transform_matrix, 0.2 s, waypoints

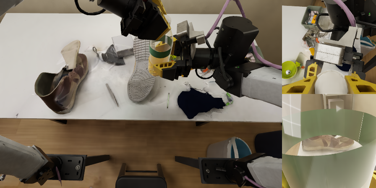R 310 -41 220, 12 99 -12, 99 -12 -3, 63. L 308 -40 336, 10 -81 -58, -99 -13 1, 28. Camera 57 2 542, 39 1 -92, 2 -100 -1
right matrix: 0.043 0.992 0.117 0.310 0.111 -0.121 0.986 -0.041 0.993 -0.030 -0.116 0.220; gripper: 0.063
left matrix: 0.087 -0.991 0.103 0.308 -0.575 -0.134 -0.807 -0.040 0.813 0.012 -0.582 0.336; gripper: 0.028

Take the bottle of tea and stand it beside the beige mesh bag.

right matrix: 0.036 0.992 0.118 0.308 0.107 -0.121 0.987 -0.043 0.994 -0.023 -0.110 0.224; gripper: 0.053
left matrix: 0.093 -0.990 0.104 0.308 -0.581 -0.139 -0.802 -0.040 0.808 0.014 -0.588 0.335; gripper: 0.018
